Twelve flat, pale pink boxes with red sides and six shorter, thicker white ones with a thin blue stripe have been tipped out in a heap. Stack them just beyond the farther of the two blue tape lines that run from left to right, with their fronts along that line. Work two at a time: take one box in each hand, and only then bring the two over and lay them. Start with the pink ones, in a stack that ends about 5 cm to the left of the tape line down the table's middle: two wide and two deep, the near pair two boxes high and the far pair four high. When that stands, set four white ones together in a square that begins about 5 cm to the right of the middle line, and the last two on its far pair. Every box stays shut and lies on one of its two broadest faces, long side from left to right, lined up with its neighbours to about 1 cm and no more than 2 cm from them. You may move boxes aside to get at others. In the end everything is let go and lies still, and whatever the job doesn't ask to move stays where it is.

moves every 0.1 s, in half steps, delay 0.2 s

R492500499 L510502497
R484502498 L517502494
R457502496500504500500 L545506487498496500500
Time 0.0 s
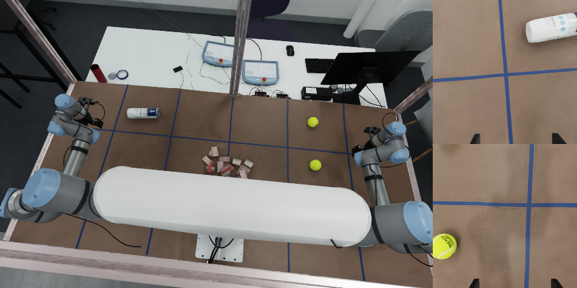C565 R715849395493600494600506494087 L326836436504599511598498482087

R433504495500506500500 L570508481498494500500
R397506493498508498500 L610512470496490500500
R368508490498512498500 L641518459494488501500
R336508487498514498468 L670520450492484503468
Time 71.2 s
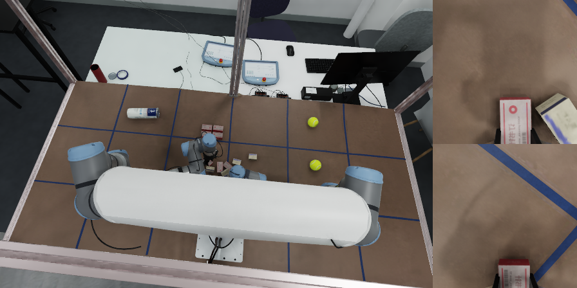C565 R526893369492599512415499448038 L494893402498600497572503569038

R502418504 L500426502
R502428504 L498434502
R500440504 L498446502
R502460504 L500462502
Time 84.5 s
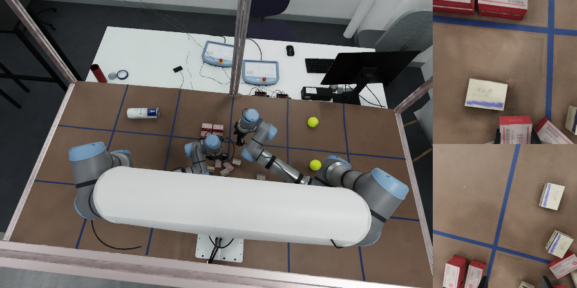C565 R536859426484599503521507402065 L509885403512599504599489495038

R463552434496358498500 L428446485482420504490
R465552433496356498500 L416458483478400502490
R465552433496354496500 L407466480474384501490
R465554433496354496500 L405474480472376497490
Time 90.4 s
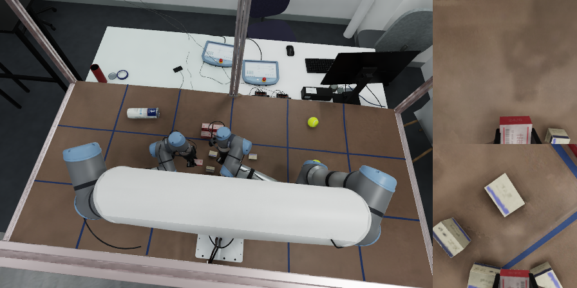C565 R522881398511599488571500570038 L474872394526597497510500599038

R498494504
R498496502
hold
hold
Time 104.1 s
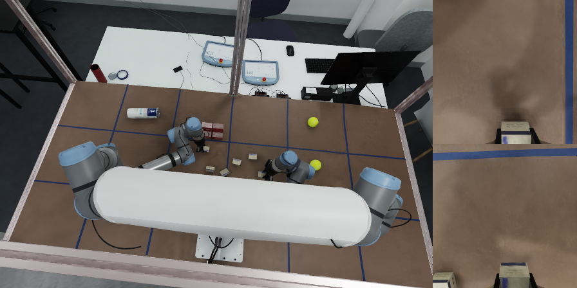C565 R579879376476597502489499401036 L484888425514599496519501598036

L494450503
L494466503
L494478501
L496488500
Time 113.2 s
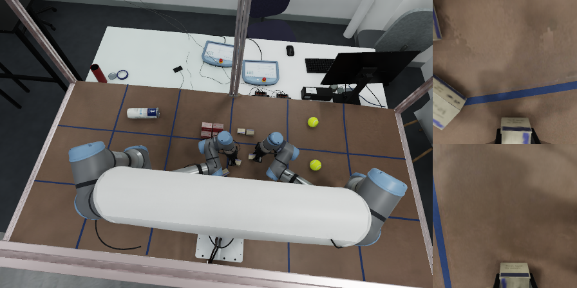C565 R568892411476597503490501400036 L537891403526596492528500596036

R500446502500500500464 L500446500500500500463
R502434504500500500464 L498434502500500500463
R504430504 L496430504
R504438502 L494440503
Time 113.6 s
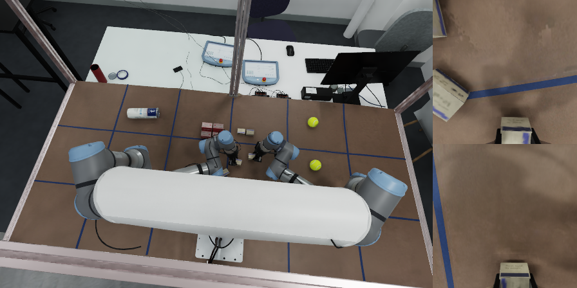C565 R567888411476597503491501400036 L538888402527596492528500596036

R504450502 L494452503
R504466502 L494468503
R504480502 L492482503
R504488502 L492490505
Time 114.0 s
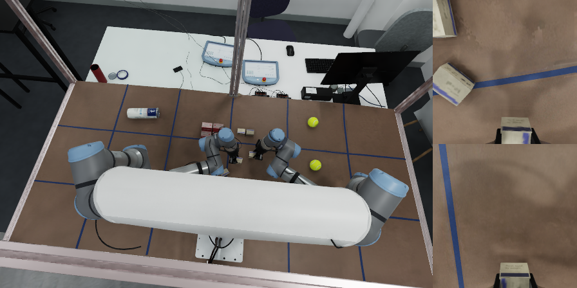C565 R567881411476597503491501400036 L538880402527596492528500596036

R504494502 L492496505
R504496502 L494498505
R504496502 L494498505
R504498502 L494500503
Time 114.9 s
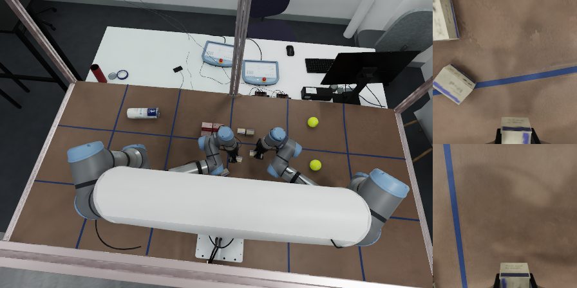C565 R568879411476597503490501400036 L537879403526596492528500596036

hold
R499500508 L503500508
R497500514 L504500518502498500490
R498500536504500500490 L507498546504496500490
R496498559508500499490 L513494569508492499490
R495496589512500499490 L519492609512486499490
R496494615518500500490 L525492638516482498490
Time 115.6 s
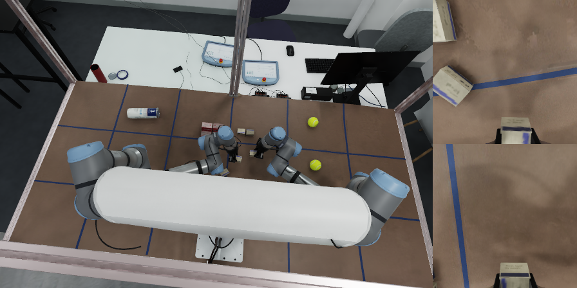C565 R568879413476597503490501400036 L537879405526596493527500596036

R494498633520500500490 L527492664520476498490
R493502644522500500490 L529492680522474500490
R492512634520500500490 L530502674520474500490
R491524622518500500490 L529510662518476500490
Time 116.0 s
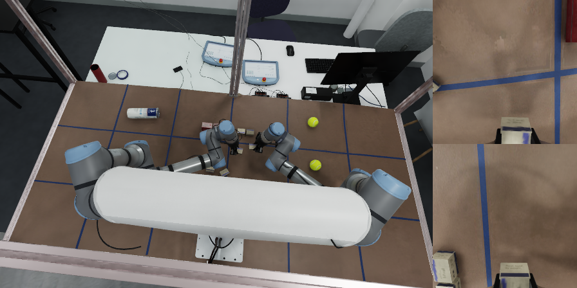C565 R567879425476597509490507401036 L539878420527596501520494598036

R489538592512500499490 L528526630514482501490
R489550568508500499490 L525540600510488499490
R488552541 L521550566506494499490
R489552525 L518556538
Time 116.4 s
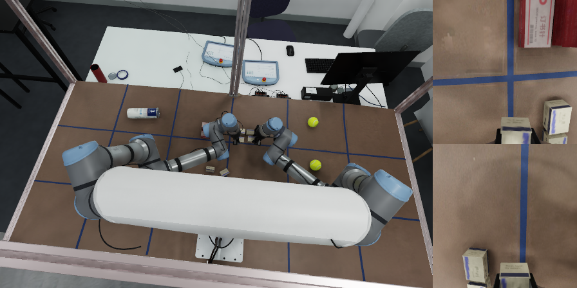C565 R566882439477596516490514402036 L542880439526596511511486598036

R489546511 L516550520
R488540503 L513544509
R490530501 L512534501
R492524499 L510526497
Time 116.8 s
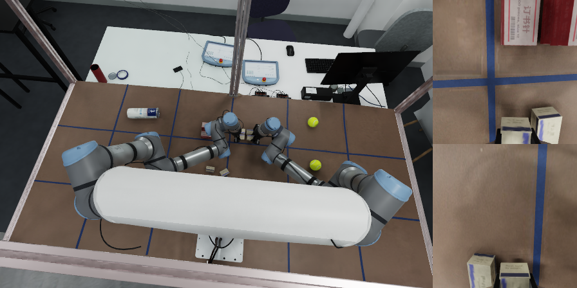C565 R566887444477596518490516402036 L544886446526596513509484598036

R492516499 L510516497
R494510499 L508508497
R494506499500500500514 L508504497500500500514
R494504499500500500506 L506502497500500500507
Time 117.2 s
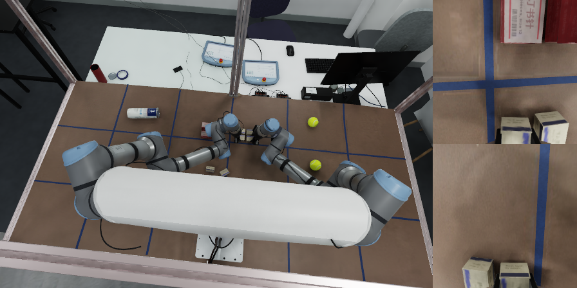C565 R565890444477596518490516402036 L544890446526596513509484598036

R494502499500500500506 L506500495500500500507
R494502499500500500506 L506500495500500500507
R498492496500498500506 L502490496500500500507
R502484496 L498482496
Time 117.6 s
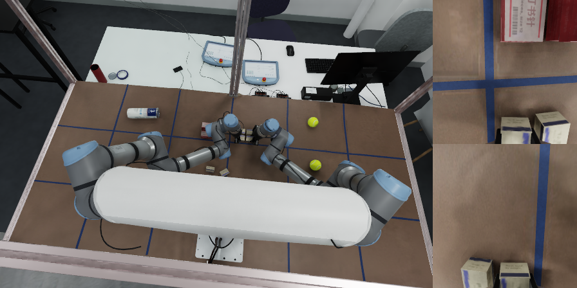C565 R565891444477596518490516402045 L545890446526596513509484598046

R507464491 L491462493
R513448487 L479448490
R509438475498506500500 L461442478498514496500
R502432464498512500500 L448438467497526492500
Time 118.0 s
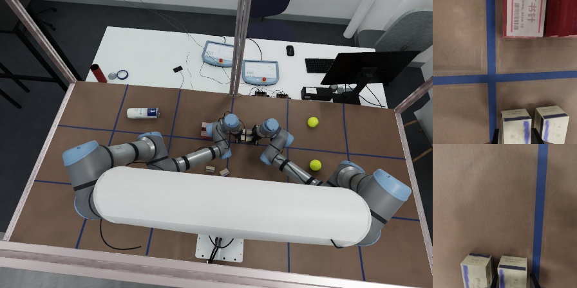C565 R564889443477596518491516402042 L546888445526596513509484598043

R481442438494522501500 L428450445493550487527
R461450418492530503500 L412460427488570481527
R434466388488544503528 L400476410482592478527
R414478368486558505528 L391486399477610474527
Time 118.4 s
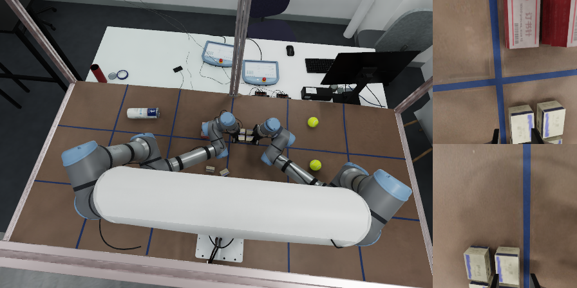C565 R564882439477596518487515402042 L541881440530595509518485597043

R398488352483572508528 L388494393471622473517
R389492341481582510528 L386498391467630475500
R382496335481588512517 L386500389461632478500
R380496332481590514500 L387504397460628484500
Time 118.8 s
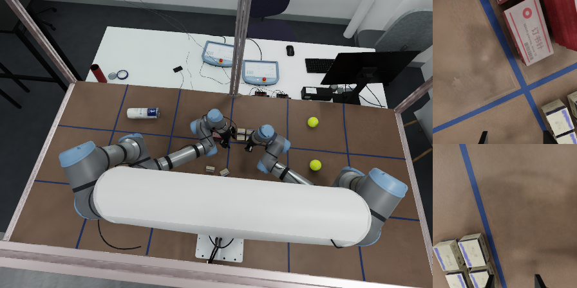C565 R553879424479596517465509407061 L529879428537592485557491582070

R408498371487570511500 L409502419467600487500
R413498378489564511500 L413502423467594491500
R443498415493544507500 L433498441473572495500
R436498410493544509500 L433496435474576497500
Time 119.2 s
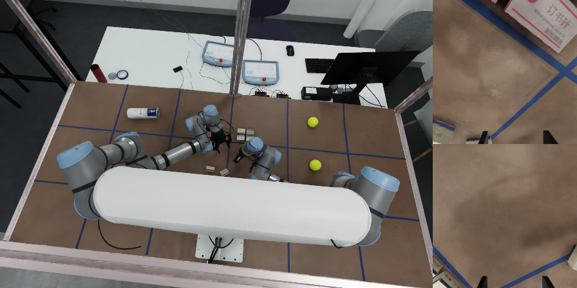C565 R539878405480596517435500424071 L517881416527585455589496545070

R455498434495532507500 L446494449480558498500
R448498427495532507500 L440496442480560500500
R444498421495534507500 L435498434480560502500
R442498422497530506500 L435500434482556502500
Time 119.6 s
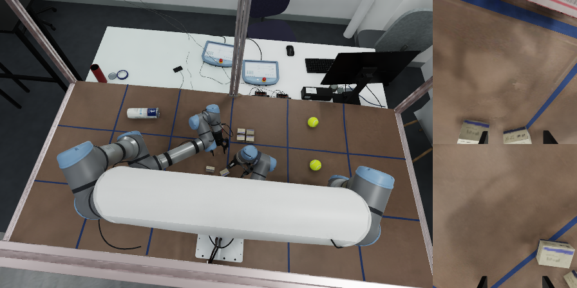C565 R531878394480596518421495439071 L508881408510579439599498513070

R444496423497528506500 L435500436482552504500
R455496438498520504500 L446498447486540503500
R465498453498516504500 L458498460490528503500
R479498470498510502500 L473498473494518501500
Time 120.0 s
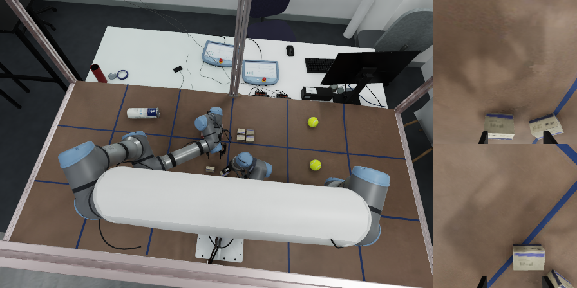C565 R525878386480596519415492448071 L501881401496575434600499493070

R488498483 L484498484496510500500
R495498490 L491498491
R498498496 L494500497
L496500498
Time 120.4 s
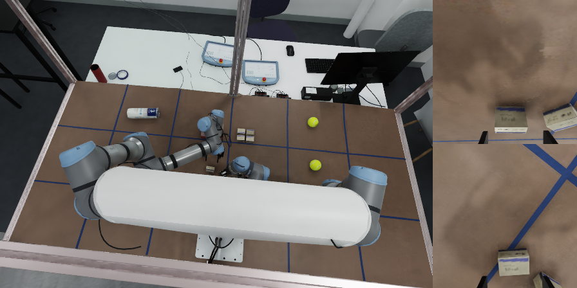C565 R521878381480596520412491452071 L498881398489572432599500484070

hold
hold
hold
R500506502502498498500 L497506494
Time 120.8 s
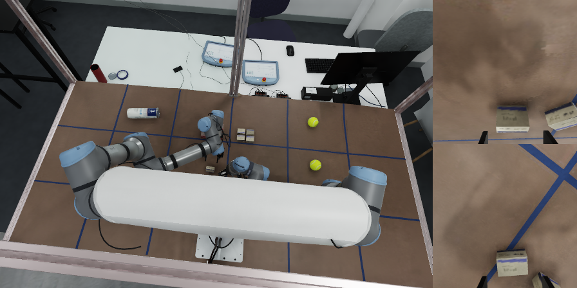C565 R521878381480596519412491453071 L497881397488572432598500483070

R498514502 L497512488
R495532507505494491500 L494520481
R491550509509492487500 L493528473
R489558511509492487500 L493532471
R489560511507492489500 L493532471
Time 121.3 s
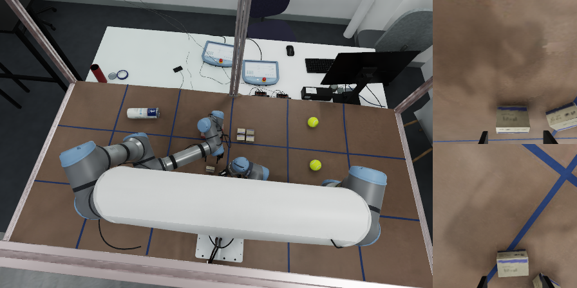C565 R521879381481596520413492452071 L497882396488572432598499483070

R491556511503494494500 L495532470
R493550511 L495532470
R493542509 L495530472
R495536509 L496528476
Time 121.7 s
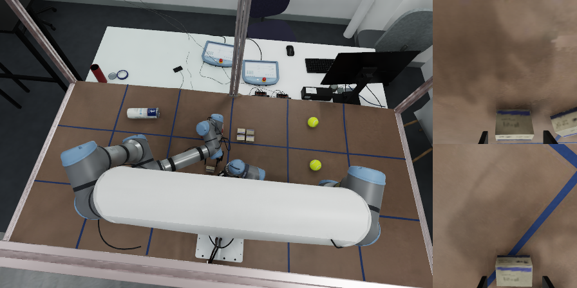C565 R520886383484596522414498449071 L496885393488572432598500483070

R497528506 L496522480
R496522504 L497516486
R498514502 L497512490
R498510502 L497508494
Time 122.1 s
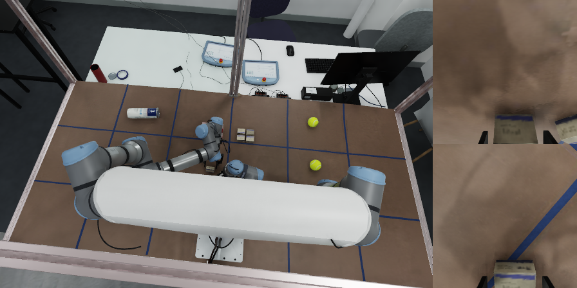C565 R519890384485596522414498449071 L496889390488572432598500483070

R500506500500500500470 L498504496500500502470
R500504500500500500470 L500504498500500502470
R500504500500500500470 L500502500500500502470
hold
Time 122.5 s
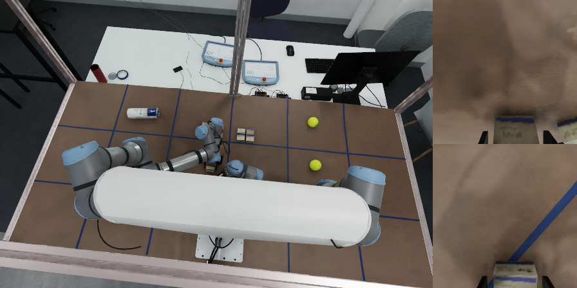C565 R519892384485596522414498449071 L496890389488572432598500483070

R500496500500500500481 L500494500500500500480
R500488500500500500489 L500486500500500500488
R500468500500500500460 L500466500500500500460
R500448500500500500460 L502446502500500498460
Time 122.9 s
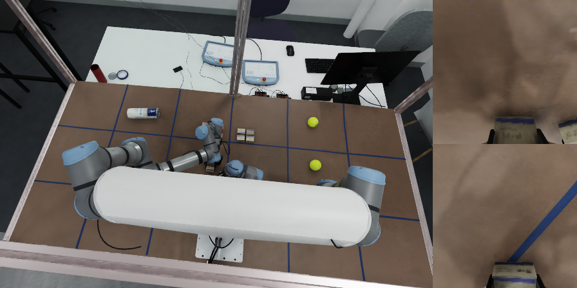C565 R519892384485596522414498449052 L495890389488572432598500483052

R500434500500500500460 L500436502500500500460
R502428504 L496430504
R502436504 L496438504
R502448504 L496450504
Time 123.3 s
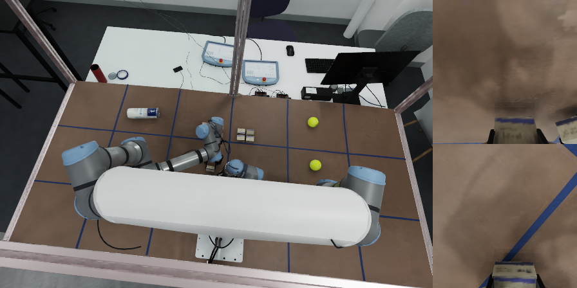C565 R519887384485596522414498449052 L496885388487572432598500482052

R502464504 L496466504
R502476504 L498480504
R500484504 L498488504
R500490502 L498494504
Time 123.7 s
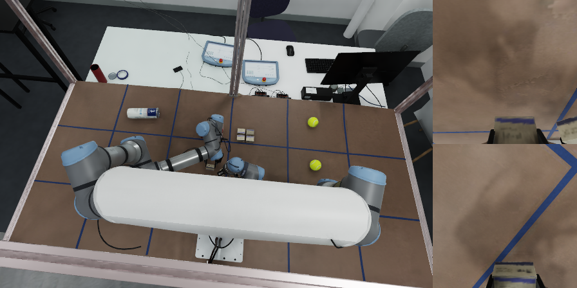C565 R519881384485596522414498449052 L496878388487572431598501482052

R500494502 L498496504
L498496504
L498496504
hold
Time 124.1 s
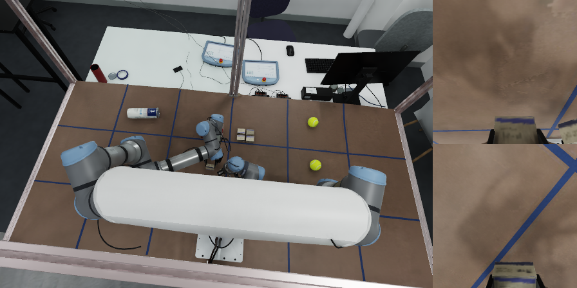C565 R519879384485596522414498449052 L496878388487572431598501482052

hold
hold
hold
hold
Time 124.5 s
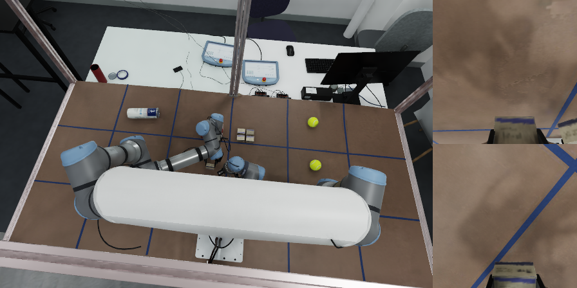C565 R519879384485596522414498449052 L496877389488572432598500483052

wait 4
R508500501500504500490 L500504500508498497490
R516500500500508500490 L500506502516498496490
R538500502500518500490 L495508509537498492490
R561500504500526498490 L489512511555498490490
R587502505500542498490 L480516516583498485490
R608502509500558498490 L474518519605496483490
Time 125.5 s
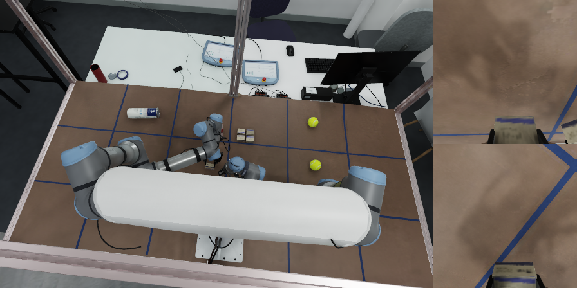C565 R521880384485596523413498451052 L495878390489577437599500483052

R602508511500574498490 L478516522622494479490
R588512517500588498490 L488512523632492476490
R568526517500584498490 L508508521638492473490
R554536518502578498490 L524504520642492473490
